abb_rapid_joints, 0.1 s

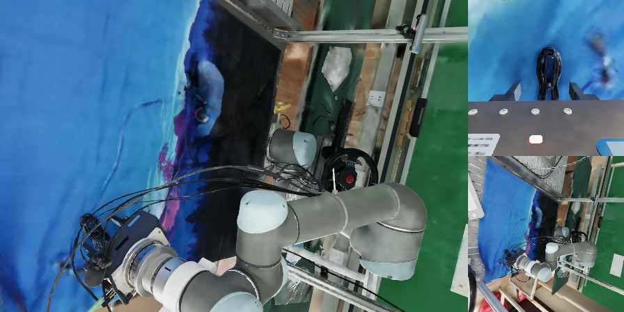R joints 10 -62 84 -111 -88 -118, 227 -627 16, 0 0 -100, 62 -78 0, 66. Camera -45 -990 577, 10 81 -58, -18 59 79
MoveAbsJ [10.0,-61.7,83.6,-111.3,-88.3,-118.4], vmax, fine, tool0;
g_MoveTo 66.1;

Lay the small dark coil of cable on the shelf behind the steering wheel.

MoveAbsJ [10.0,-61.4,83.8,-111.8,-88.4,-118.4], vmax, fine, tool0;
g_MoveTo 66.5;
